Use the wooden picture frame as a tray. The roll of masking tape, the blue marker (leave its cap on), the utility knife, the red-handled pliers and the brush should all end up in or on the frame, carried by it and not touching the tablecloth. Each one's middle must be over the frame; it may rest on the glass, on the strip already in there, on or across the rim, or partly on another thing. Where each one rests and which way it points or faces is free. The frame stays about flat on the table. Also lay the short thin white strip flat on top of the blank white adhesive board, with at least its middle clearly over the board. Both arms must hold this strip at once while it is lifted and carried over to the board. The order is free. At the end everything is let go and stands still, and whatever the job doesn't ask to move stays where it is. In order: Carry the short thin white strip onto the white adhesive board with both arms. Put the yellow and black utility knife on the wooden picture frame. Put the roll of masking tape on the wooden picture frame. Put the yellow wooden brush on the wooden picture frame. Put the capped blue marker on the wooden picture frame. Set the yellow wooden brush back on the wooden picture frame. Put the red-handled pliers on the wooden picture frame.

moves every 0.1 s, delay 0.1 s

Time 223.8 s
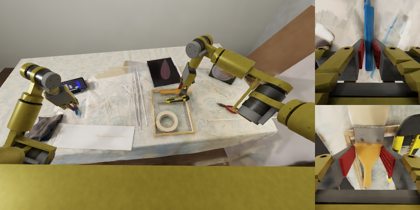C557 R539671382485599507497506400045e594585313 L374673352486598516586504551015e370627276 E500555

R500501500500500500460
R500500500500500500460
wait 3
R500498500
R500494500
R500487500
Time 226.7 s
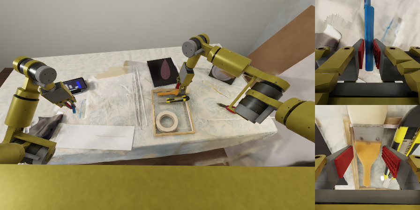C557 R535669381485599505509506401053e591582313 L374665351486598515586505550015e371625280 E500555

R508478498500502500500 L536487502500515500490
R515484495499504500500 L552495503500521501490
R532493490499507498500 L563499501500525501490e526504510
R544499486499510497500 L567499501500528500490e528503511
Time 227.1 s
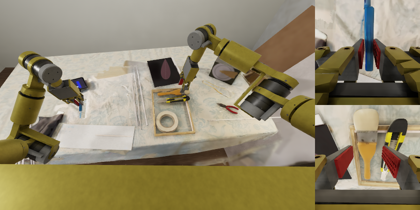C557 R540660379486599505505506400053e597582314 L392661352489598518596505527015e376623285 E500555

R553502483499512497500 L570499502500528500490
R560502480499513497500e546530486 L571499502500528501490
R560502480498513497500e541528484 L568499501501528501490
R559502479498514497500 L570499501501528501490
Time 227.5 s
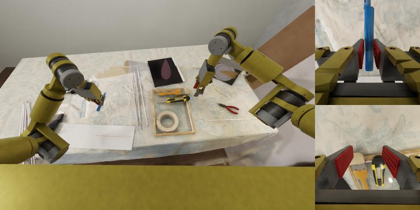C557 R563660371491600505487504401053e616592310 L422660352497598521598507484015e387623290 E500555

R560501479498514497500 L570499501500528501490
R561501479498514497500 L570498501500528501490
R560501480497513498500 L569498501501528500490
R559501480497513498500 L569499501501528500490
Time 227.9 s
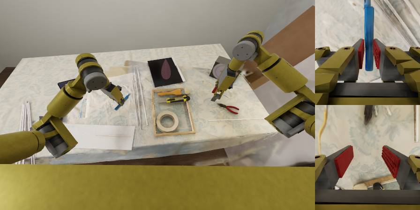C557 R589660362497600503466502406053e633598302 L452661352505598521583508444015e399618297 E500555

R548501483498511498500e523511482 L569499501501528501490
R538501486498508498500e515510485 L570498502501528501490
R521502492499505499500 L568498501501527500490
R511501497 L569497501501527500490
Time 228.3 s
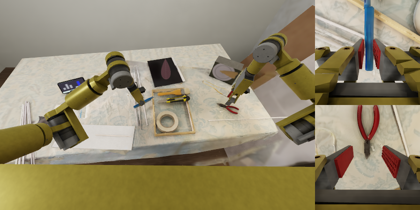C557 R607661355499600500453500412053e643601295 L482661353513597518551509415015e413610303 E500555

R503500499 L564500501501525500490
L558503501501523500490
L541509500501516500490
L524514501501509501490
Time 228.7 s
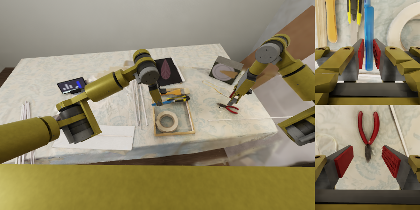C557 R609661355500600500452500412053e644601294 L508662353519597513517510402015e428600305 E500555

L512516500500505501490
L505516499
L500513500
L500509500
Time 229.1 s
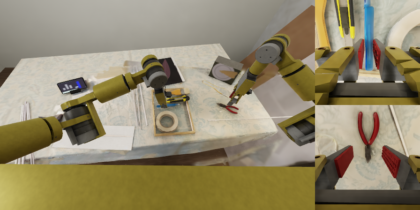C557 R609661355500600500452500412053e644601295 L513669353519597512510510401015e432599304 E500555

L500505500
L500503500
hold
hold
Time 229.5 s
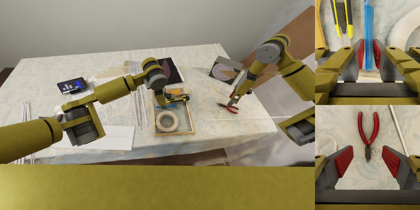C557 R609661355500600500452500412053e644601294 L513671353519597512511510401015e432600304 E500555

hold
hold
R499505500500501500485 L500500500500500500516
R497511501500501500485 L500500500500500500516
R494518503500501500490 L500496500500500500515
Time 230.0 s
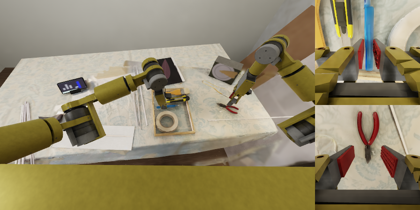C557 R609662355500600500451500413042e644602294 L513671353519597512511510401020e432600304 E500555

R490523504 L500492500500500500506
R491523503 L499479500
R493521502499501500500 L499467500
R496515501 L492461499
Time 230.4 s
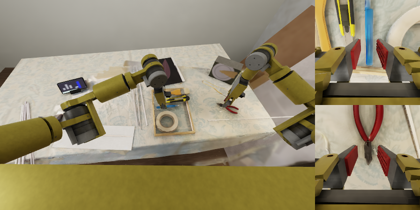C557 R605671357499600500450500413037e641605294 L512666353518598512510511401029e432598305 E500555

R498510500 L485460498499500501500
R500506500500500500463 L468474497498500504500
R500504500500500500463 L455485495497500505500
R500502500500500500475 L444495493496500506500
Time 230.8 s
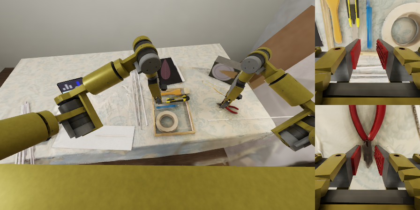C557 R604675357499600500450500414021e640606293 L502652351515598510509509401029e428594308 E500555

R501500499500500500484 L439499492496500507500
R500500499500500500484 L439500492496500507500
R500501500500500500484 L440500492496500506500e464505503
L450501494497500505500e469504502
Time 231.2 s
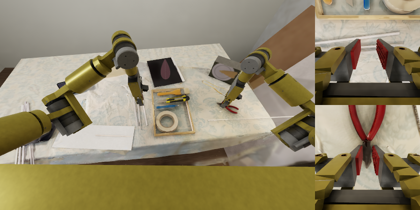C557 R604675357499600500450500414017e640606293 L477651347505600504509503400029e415597310 E500555

L462501496498500504500
L478500497
L489500499
L496500499
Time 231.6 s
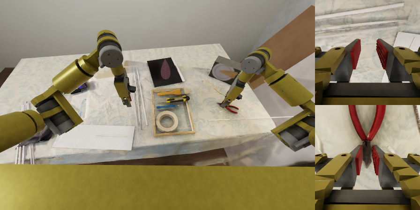C557 R605675357499600500450500413017e640606293 L463651346500600501508501400029e406598310 E500555

hold
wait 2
R500497500
R500493500
R500481500
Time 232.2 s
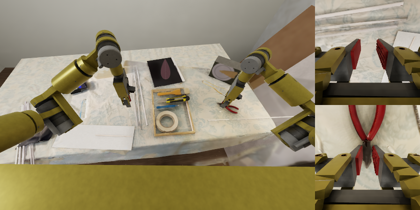C557 R605675357500600500450500413017e640606294 L463651345500600501508501400029e405598310 E500555

R499470500
R492471499501504500490
R484476497500507500490
R469487492500512500490
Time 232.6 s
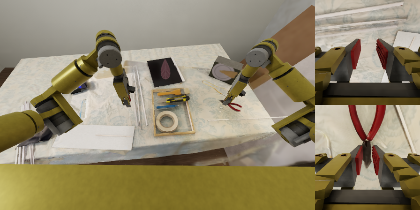C557 R603665355500600499446499416017e638604296 L463651345500600501508501400029e405598310 E500555

R456495489501517500490
R446499485500520501490
R442500484500522501490e449521503
R441500484500522500490e445520500
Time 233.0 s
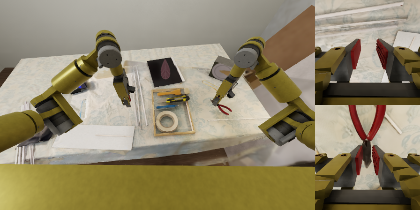C557 R584662351500600500424500435017e626607299 L462651345500600501508501400029e405598310 E500555

R439500482500522501490
R439500482500522501490
R440500483500522501490
R444502484500521500490
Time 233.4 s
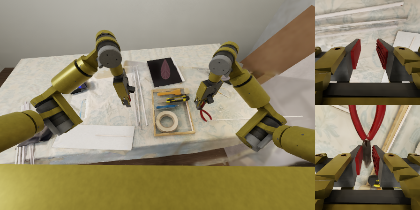C557 R559661344499600500406500466017e604614298 L462651345500600501508501400029e405598310 E500555

R450505485499519500490
R464510489499513501490
R477515493500507501490e494502498
R489517496500504500490e507500502
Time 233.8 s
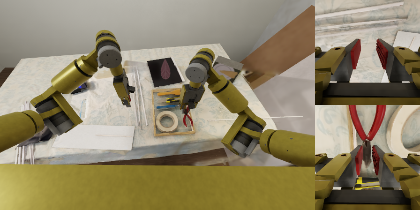C557 R540665339499600500400499490017e589615296 L462651345500600501508501400029e405598310 E500555

R499516499
R501513500
R501510499
R500506500e508498503
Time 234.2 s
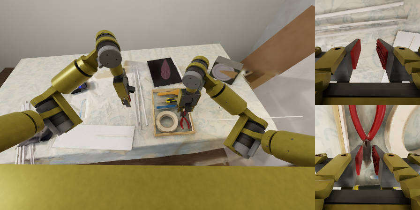C557 R539671338499600500400499493017e591616296 L462651345500600501508501400029e405598310 E500555

R500504500e509496505
R502501501
hold
hold
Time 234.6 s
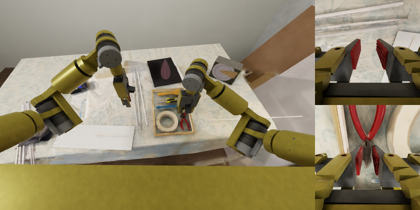C557 R539673338499600499400499493017e593616296 L462651345500600501508501400029e405598310 E500555

hold
R500500500500500500516
R500500500500500500516
R500500500500500500515
R500500500500500500505
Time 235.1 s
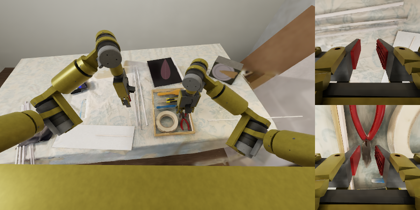C557 R539673338499600499400499493029e593616297 L462651345500600501508501400029e405598310 E500555

hold
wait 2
R500496500
R500493500
R500479500
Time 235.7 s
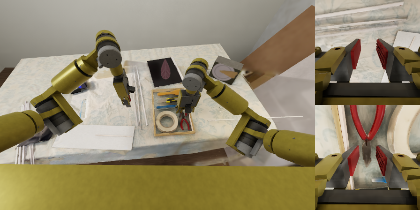C557 R539672338500600499400499493031e593615297 L462651345500600501508501400029e405598310 E500555

R500467500
R508462499
R516461497e511484512
R528474495e523493507
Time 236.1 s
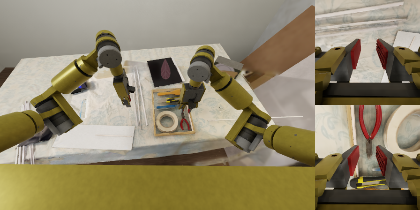C557 R542658337499600499400499493031e593612300 L462651345500600501508501400029e405598310 E500555

R541486493
R540496492
R535500493
R523500495
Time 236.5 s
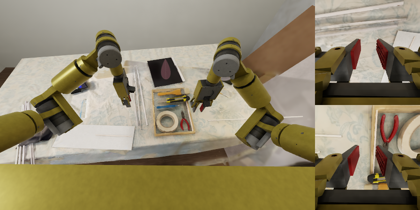C557 R557652334499600500400499493031e603611300 L462651345500600501508501400029e405598310 E500555

R511500498
R504500499
hold
hold
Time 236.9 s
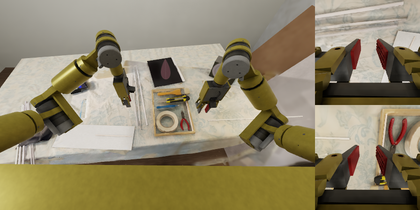C557 R562652333499600500400499493031e607613299 L462651345500600501508501400029e405598310 E500555

hold
hold
hold
hold
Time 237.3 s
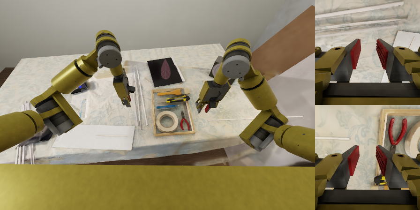C557 R562652333499600500400499493031e607613299 L462651345500600501508501400029e405598310 E500555

hold
hold
hold
hold
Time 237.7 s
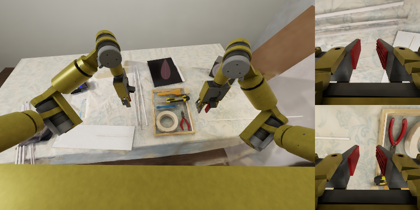C557 R562652333499600500400499493031e607613299 L462651345500600501508501400029e405598310 E500555

hold
hold
hold
hold
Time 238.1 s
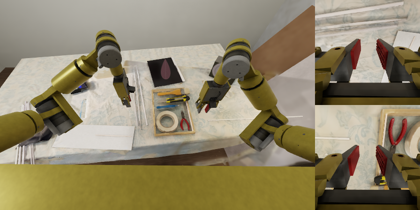C557 R562652333499600500400499493031e607613299 L462651345500600501508501400029e405598310 E500555

done
